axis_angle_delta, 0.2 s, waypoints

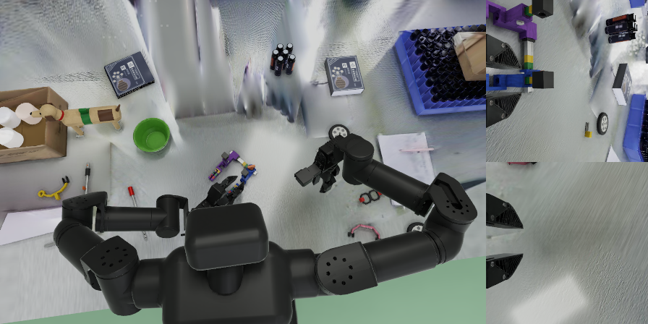R 288 -327 108, -24 -4 -97, 83 51 -23, 33. L 317 -27 79, 62 -60 -50, -70 -72 -1, 31. Camera 43 -41 1224, 30 -1 -96, -4 -100 -1

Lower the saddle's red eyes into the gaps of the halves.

right position: -2.9 -5.6 -0.6; rotation: -0.78 -0.58 -0.23 13.2; gripper: 3.4
left position: 0.0 0.0 0.0; rotation: 0.18 0.45 -0.88 0.1; gripper: 3.1
